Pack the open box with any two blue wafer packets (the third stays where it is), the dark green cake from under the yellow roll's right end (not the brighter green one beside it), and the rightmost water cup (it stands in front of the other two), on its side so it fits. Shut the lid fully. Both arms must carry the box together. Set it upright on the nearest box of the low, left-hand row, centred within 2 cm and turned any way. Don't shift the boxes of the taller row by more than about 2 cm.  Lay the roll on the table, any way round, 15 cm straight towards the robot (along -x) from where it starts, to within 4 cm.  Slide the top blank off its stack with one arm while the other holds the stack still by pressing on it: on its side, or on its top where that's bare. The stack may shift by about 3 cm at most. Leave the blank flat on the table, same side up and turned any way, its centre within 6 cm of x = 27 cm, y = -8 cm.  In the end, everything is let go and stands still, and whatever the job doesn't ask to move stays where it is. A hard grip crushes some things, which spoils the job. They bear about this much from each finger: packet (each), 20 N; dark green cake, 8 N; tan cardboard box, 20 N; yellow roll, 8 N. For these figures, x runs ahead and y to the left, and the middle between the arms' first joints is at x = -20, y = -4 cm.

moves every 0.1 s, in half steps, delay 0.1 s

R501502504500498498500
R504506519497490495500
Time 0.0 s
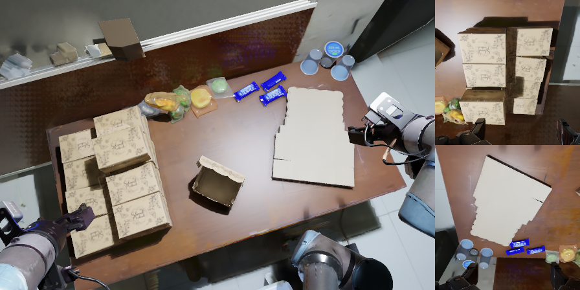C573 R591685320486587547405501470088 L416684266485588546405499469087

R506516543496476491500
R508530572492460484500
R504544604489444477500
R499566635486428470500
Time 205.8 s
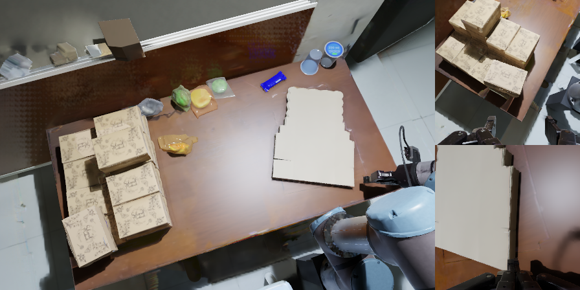C573 R628776302443582506582557492000 L382679223520596521573500431064

R499502496
hold
hold
hold
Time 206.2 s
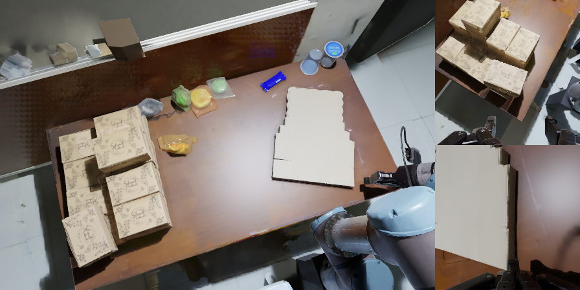C573 R629776301443582507581557490000 L382679223520596521573500431064

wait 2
L499502504
L498504516500498500500
L494510536498496500500
L490516561497494497500
L489526590495492497500
L489534619493490494500
L492540646493490494500
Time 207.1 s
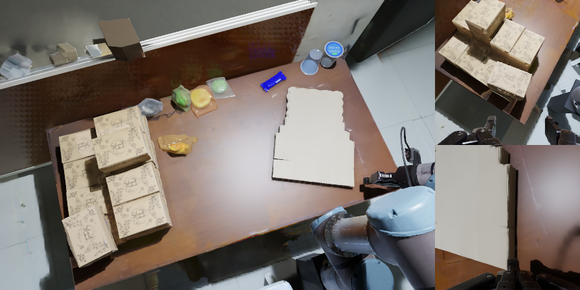C573 R628776301443582507581557490000 L381681230521596521574498433064

L500548675491488494500
L514558701489486493500
L532568723489484493500
L554578743487482493500
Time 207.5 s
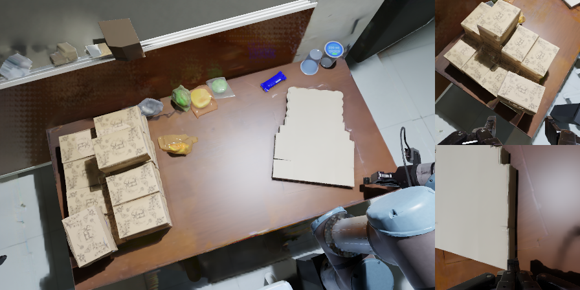C573 R628776301443582507581557490000 L380686249522596518577494437064

L549562692491486496500
L569570703489484495500
L593578715489484495500
L581564671491486496500
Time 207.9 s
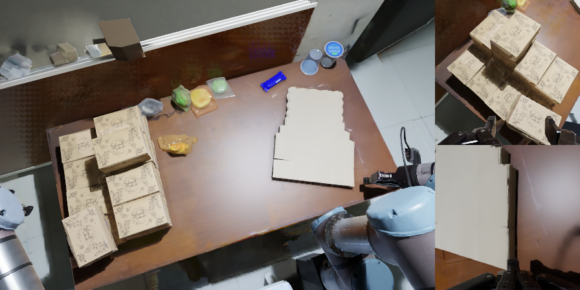C573 R628776301443582507581557490000 L386695275523596515581489443064

L611576693489486495500
L642590708489484495500
L621574668491486496500
L656590685489484495500
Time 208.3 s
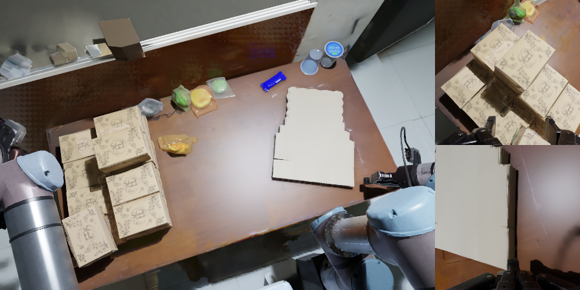C573 R628776301443582507581557491000 L399704299524596513584485448064

L691602691487482495500
L662584651491486496500
L701598660489484495500
L652574614492488498500
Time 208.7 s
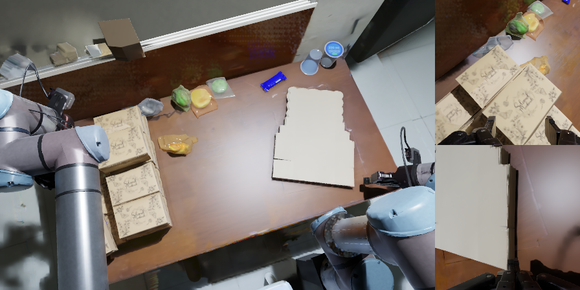C573 R628776301443582507581557491000 L418714320526596510587481455064

L695592624490486498500
L737608628488484497500
L700590601490486498500
L740606600488484497500
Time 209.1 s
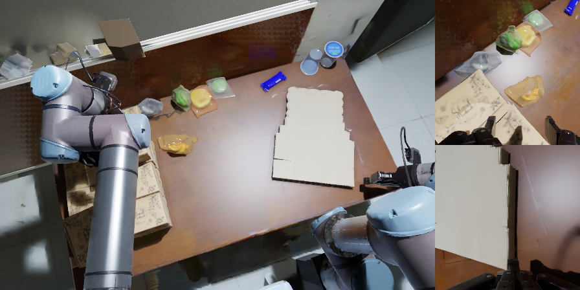C573 R628776301443582507581557491000 L441725336526596508590479461064

L679578569490488498500
L719596566490486498500
L755610558488484497500
L712592544490488498500
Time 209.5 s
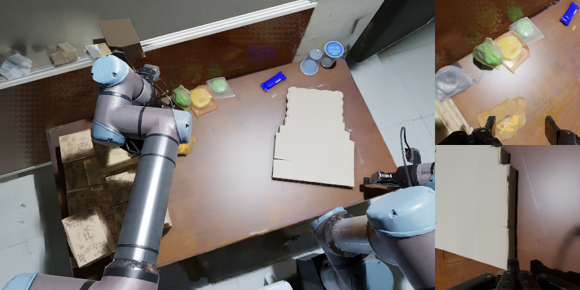C573 R628776301443582507581557490000 L466736346527596505591476467064

L744604535490486498500
L763612519488486497500
L711592511490488498500
L729600496490488498500
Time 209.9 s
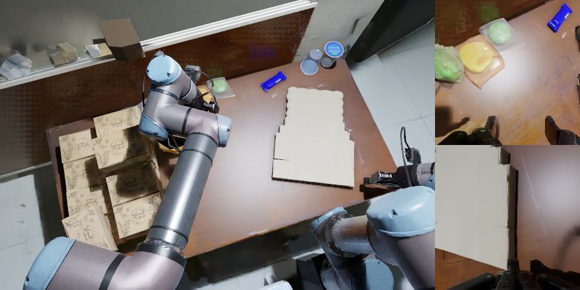C573 R628776301443582507581557490000 L495748351528596503593474474064

L736604484490486500500
L687584482492490500500
L698588473492488500500
L696588462492488500500
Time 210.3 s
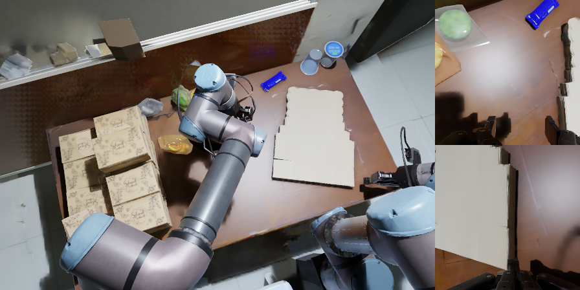C573 R628776301443582507581557490000 L521760350528596500594472480064

L700592453490488500500
L691588448490490500500
L669580447492490498500
L636566454494492499500
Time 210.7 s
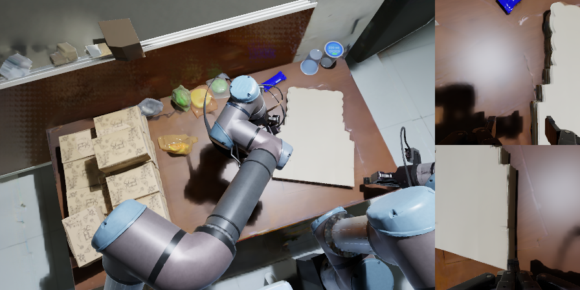C573 R628776301443582507581557490000 L544770345529596498595471485064

L599548464496494499500
L564532474
L537520484
L519512490
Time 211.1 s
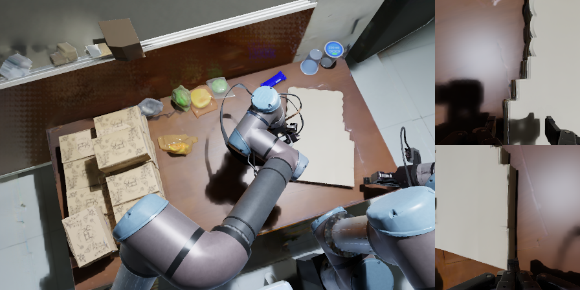C573 R628776301443582507581557490000 L558776341529596497595471488064

L509508496
L503506497
L500506498
L500504498
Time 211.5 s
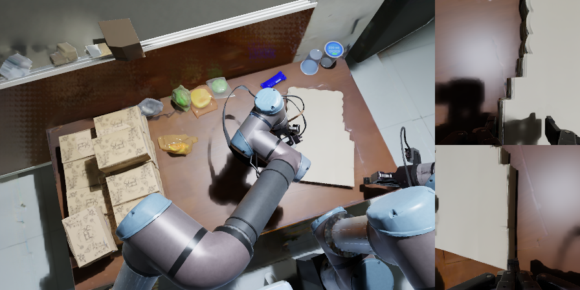C573 R628776301443582507581557490000 L560777340529596497595471489064

hold
hold
hold
hold
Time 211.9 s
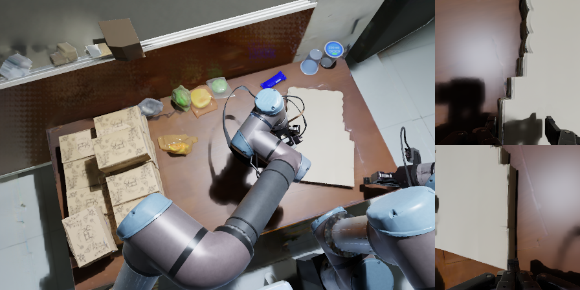C573 R628776301443582507581557490000 L560777340529596497595471489064

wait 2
R496508501 L500504500
R493516503 L502510499
R489522502 L502514499
R487526503 L503516497
R487526503 L503516497
R487524501 L503516497
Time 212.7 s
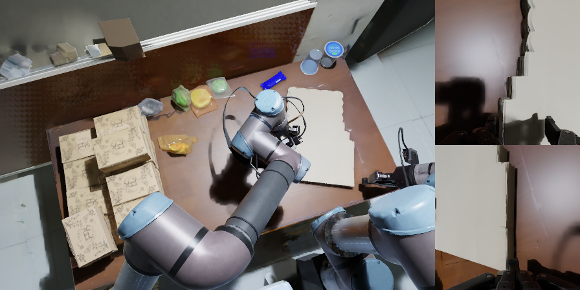C573 R628778301443582507581557490000 L560779339529596497595471489064

R489522502 L503514497
R489520502 L503514497
R491518502 L503512497
R491516502 L503510497
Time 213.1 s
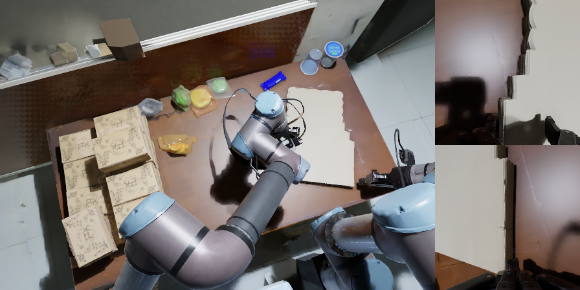C573 R626781301443582507581557490000 L560780339529596497595471489064

R491512502 L502510499
R489510502 L500510498
R489508502 L500510498
R489508502 L500510498
